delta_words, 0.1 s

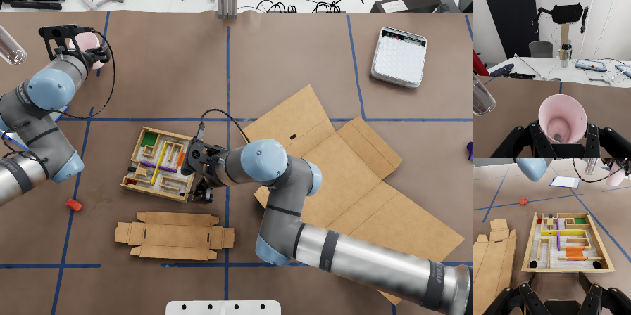R -101 782 230, -53 84 12, 23 0 97, 88. L -414 714 592, -13 56 82, 99 1 15, 72. Camera 792, 1 94 35, 100 -1 0

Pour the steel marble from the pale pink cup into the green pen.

R right 0 L right 7 up 24 near 29 tipnear 3 cw 14 tipleft 4 close 41
